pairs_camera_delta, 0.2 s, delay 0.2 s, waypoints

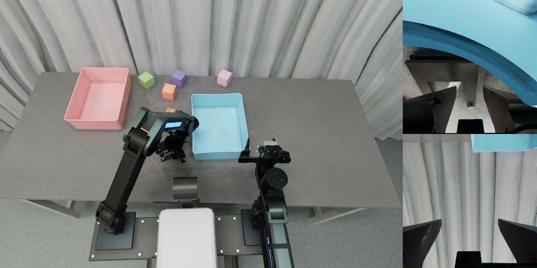R 211 25 810, 1 -83 55, -100 -3 -2, 86. L -134 94 1060, -32 57 76, 39 81 -44, 39. Camera 993, 1 -49 -87

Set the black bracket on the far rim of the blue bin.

L: position x=-2 y=+4 z=+6 rotation rx=+0.1 ry=-0.3 rz=+0.0 grip=-5
